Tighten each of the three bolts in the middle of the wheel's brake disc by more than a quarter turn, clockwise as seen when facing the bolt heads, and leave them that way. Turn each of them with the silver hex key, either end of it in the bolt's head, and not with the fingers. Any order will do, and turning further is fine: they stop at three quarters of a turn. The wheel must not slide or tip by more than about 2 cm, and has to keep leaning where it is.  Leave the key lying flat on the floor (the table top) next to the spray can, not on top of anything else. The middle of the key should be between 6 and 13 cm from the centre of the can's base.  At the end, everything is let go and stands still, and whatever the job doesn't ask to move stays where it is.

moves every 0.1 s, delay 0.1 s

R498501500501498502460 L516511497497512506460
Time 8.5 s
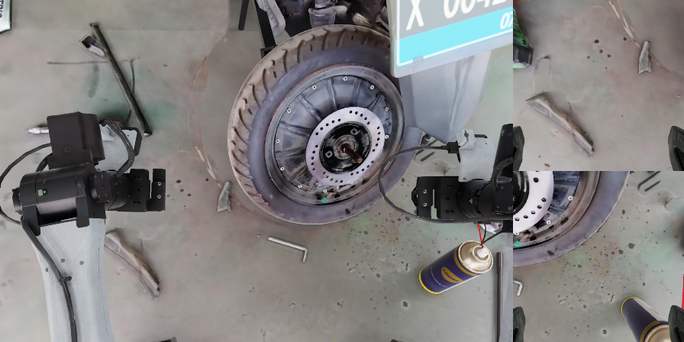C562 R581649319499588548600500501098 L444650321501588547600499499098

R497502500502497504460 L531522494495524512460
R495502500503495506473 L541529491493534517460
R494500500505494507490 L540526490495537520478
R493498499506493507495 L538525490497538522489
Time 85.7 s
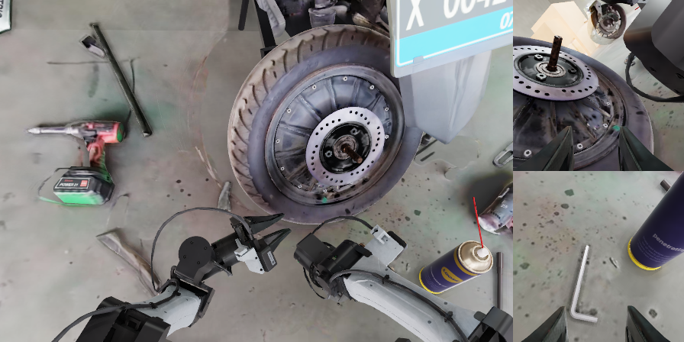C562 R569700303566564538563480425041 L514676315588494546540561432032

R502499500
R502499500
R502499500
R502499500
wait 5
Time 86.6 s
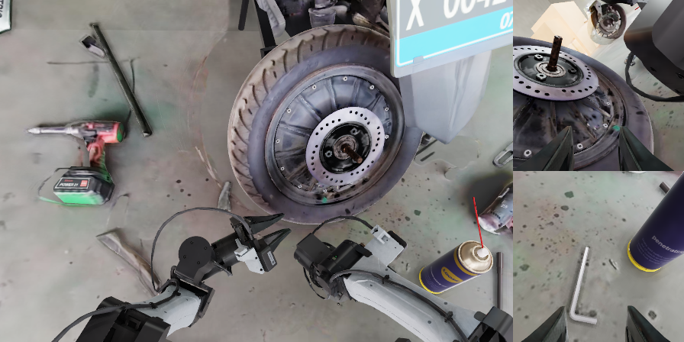C562 R569700303567564539563480425041 L514676315588494546540561432032

hold
hold
hold
hold
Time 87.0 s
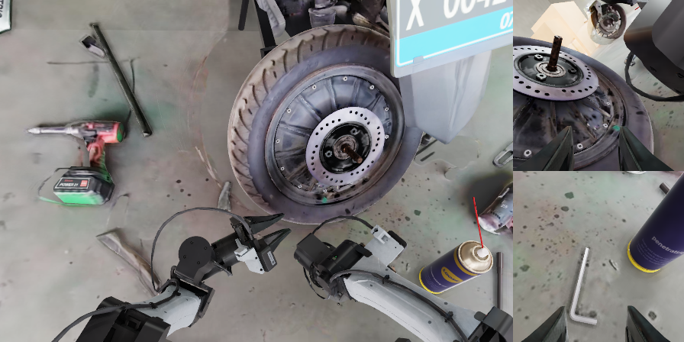C562 R569700303567563539563480425041 L514676315588494546540561432032

done
